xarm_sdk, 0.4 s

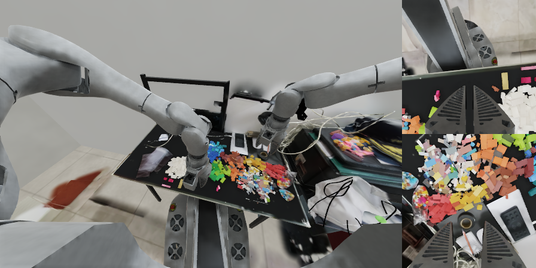R 311 -326 109, 15 -15 -98, 72 69 0, 70. L 140 41 48, 0 0 -100, 33 94 0, 15. Base. Camera -107 25 597, 75 1 -67, 0 -100 -1
right.set_servo_cartesian([310.9, -325.5, 109.0, 179.8, 11.9, 133.9])
right.set_gripper_position(493)
left.set_servo_cartesian([140.1, 40.9, 48.4, 179.9, -0.1, 160.6])
left.set_gripper_position(105)
base.move(0.0, 0.0, 0.0)

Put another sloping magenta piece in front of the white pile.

right.set_servo_cartesian([311.0, -325.6, 109.0, 179.9, 12.0, 133.9])
right.set_gripper_position(505)
left.set_servo_cartesian([132.7, -7.3, 48.1, 180.0, 0.4, 158.7])
left.set_gripper_position(102)
base.move(0.0, 0.1, 0.0)
